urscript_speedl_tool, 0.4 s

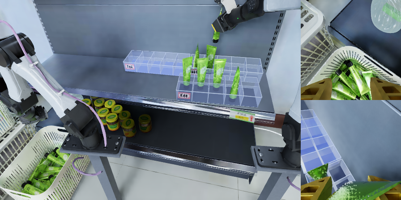R 249 329 863, -50 48 72, 71 -24 66, 35. L -581 656 712, -27 76 59, 92 2 40, 39. Camera 1016, -5 64 77, 100 8 0

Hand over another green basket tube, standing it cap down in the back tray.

speedl(in_tool([-0.039, 0.005, 0.002, -0.03, -0.12, 0.16]), a=5) # right
rq_move(255) # right
speedl(in_tool([-0.114, -0.048, 0.044, 0.08, -0.28, -0.31]), a=5) # left
rq_move(151) # left
